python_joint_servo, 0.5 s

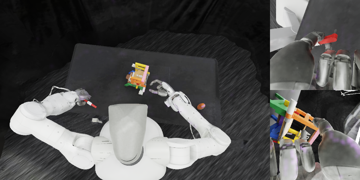R joints 18 -60 41 102 -60 -7 12, 407 -125 174, 5 96 -27, -97 11 22, 32, tips -46 -75 199, -44 -115 199, -24 -78 98, -3 -82 92, 18 -87 80. L joints 140 -49 -103 109 -94 -19 6, 325 347 81, -10 11 -99, 90 -41 -14, 9, tips -40 84 192, -41 101 193, -25 75 101, -5 78 96, 15 80 86. Camera 42 -27 1288, 30 1 -96, 2 -100 -1
right.servo_j([0.308, -1.041, 0.722, 1.785, -1.044, -0.127, 0.204])
right.gripper.move(0.032)
right.move_thumb(-0.046, -0.075, 0.199)
right.move_index(-0.044, -0.115, 0.199)
right.move_middle(-0.024, -0.078, 0.098)
right.move_ring(-0.003, -0.082, 0.092)
right.move_little(0.018, -0.087, 0.080)
left.servo_j([2.450, -0.848, -1.802, 1.911, -1.640, -0.335, 0.109])
left.gripper.move(0.009)
left.move_thumb(-0.040, 0.084, 0.192)
left.move_index(-0.041, 0.101, 0.193)
left.move_middle(-0.025, 0.075, 0.101)
left.move_ring(-0.005, 0.078, 0.096)
left.move_little(0.015, 0.080, 0.086)

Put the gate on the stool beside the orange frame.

right.servo_j([0.337, -1.072, 0.723, 1.782, -1.007, -0.021, 0.173])
right.gripper.move(0.034)
right.move_thumb(-0.046, -0.076, 0.199)
left.servo_j([2.447, -0.783, -1.763, 1.982, -1.637, -0.334, 0.036])
left.gripper.move(0.000)
left.move_little(0.015, 0.081, 0.086)
